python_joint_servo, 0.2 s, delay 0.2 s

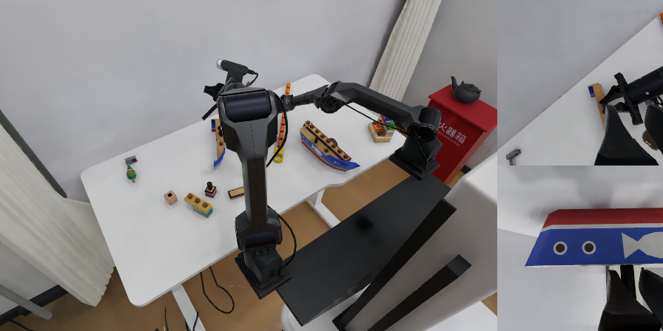R joints 26 172 -135 94 31 66, 543 80 71, 42 78 -46, -88 47 0, 24. L joints -23 98 -61 47 3 -25, 441 106 321, 73 -32 -61, -58 -76 -29, 32. Camera -257 508 932, 53 -37 -77, -57 -82 0
right.servo_j([0.447, 3.006, -2.350, 1.634, 0.549, 1.157])
right.gripper.move(0.024)
left.servo_j([-0.395, 1.714, -1.070, 0.824, 0.046, -0.441])
left.gripper.move(0.032)

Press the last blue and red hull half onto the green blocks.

right.servo_j([0.447, 3.008, -2.358, 1.643, 0.549, 1.149])
right.gripper.move(0.000)
